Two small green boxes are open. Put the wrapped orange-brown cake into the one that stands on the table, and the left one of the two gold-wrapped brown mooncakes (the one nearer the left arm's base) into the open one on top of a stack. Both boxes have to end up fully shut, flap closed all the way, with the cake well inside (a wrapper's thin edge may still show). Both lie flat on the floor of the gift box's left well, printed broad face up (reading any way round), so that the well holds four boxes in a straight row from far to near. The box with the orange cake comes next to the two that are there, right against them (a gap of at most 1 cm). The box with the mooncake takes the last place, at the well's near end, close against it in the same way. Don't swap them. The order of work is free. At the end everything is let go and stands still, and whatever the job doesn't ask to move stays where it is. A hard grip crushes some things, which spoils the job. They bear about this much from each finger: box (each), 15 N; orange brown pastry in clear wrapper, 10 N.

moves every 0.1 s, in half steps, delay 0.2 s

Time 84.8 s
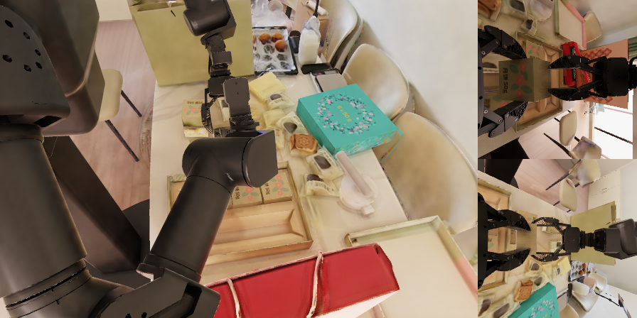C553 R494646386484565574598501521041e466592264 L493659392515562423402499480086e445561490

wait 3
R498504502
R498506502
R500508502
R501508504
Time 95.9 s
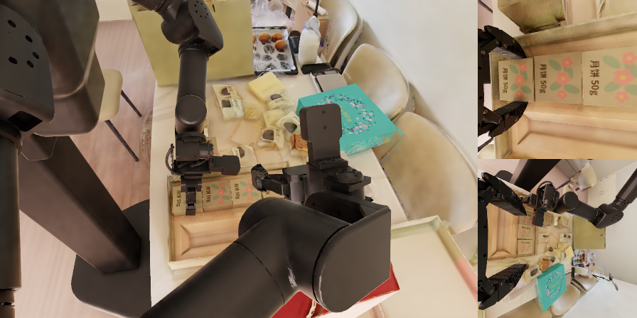C553 R523620340483565574598502521104e462567247 L462701360484599497515500401087e463601438

hold
hold
hold
hold
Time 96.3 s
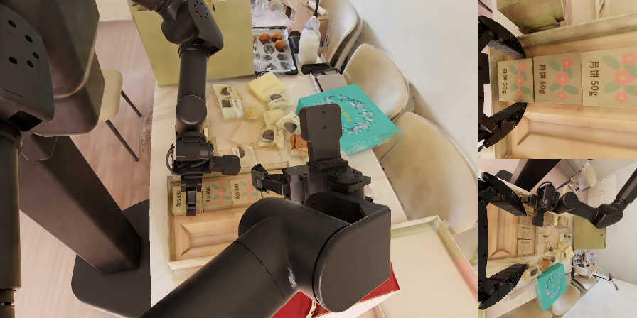C553 R523620340483565574598502521104e462567247 L462701360484599497515500401098e463600439

L500452500
L500404500
L511384502
L514384507
L517386512500500498508
L520386514498500498508
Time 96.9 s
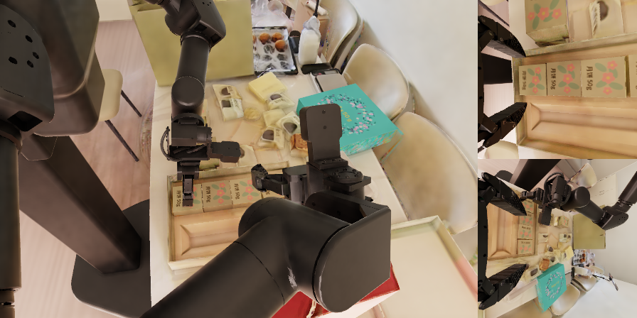C553 R523620340483565574598502521104e462567247 L462683361484599498515500401098e466596444

L514432509498500498507
L511476502e512480506
L500500502e508490500
L500500502
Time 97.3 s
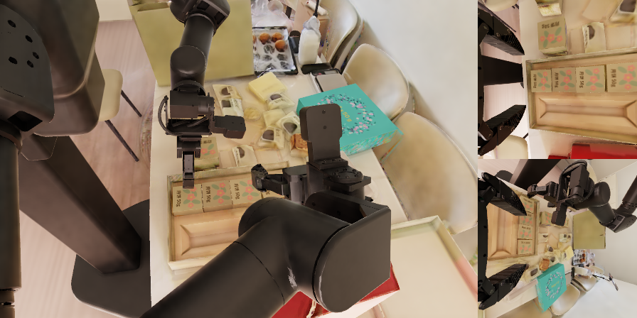C553 R523620340483565574598502521104e462567247 L465666363484599497515499401105e468590449

hold
hold
hold
hold
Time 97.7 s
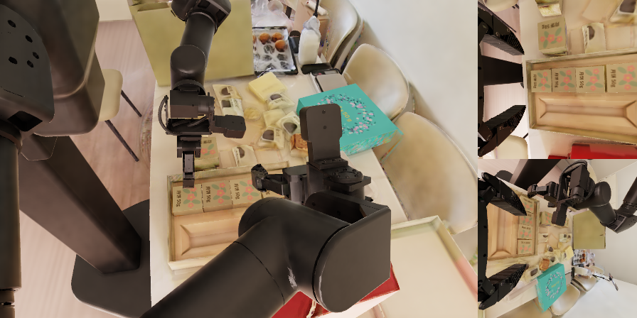C553 R523620340483565574598502521104e462567247 L465666363485599497515499401106e469589449

hold
hold
hold
hold
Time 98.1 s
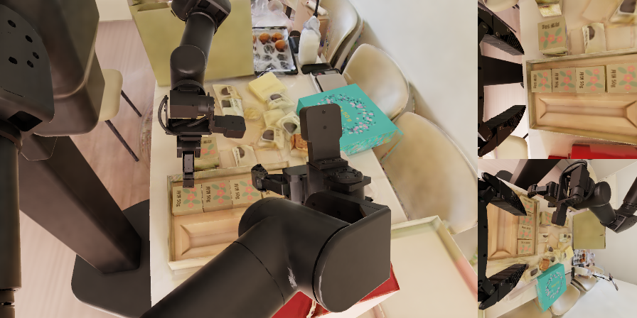C553 R523620340483565574598502521104e462567247 L465666363485599497515499401106e469589449

hold
hold
hold
hold
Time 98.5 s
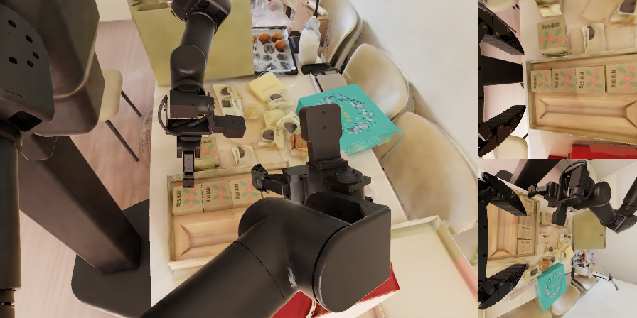C553 R523620340483565574598502521104e462567247 L465666363485599497515499401106e469589449

hold
hold
hold
hold
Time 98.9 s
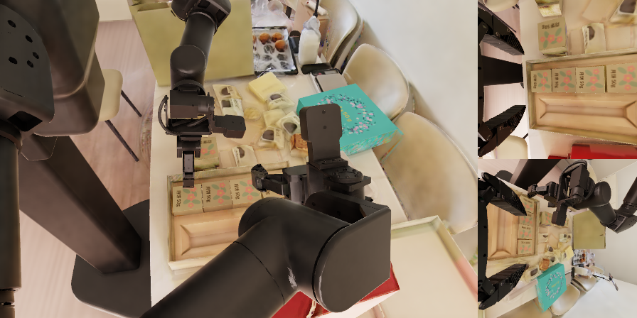C553 R523620340483565574598502521104e462567247 L465666363485599497515499401106e469589449

done
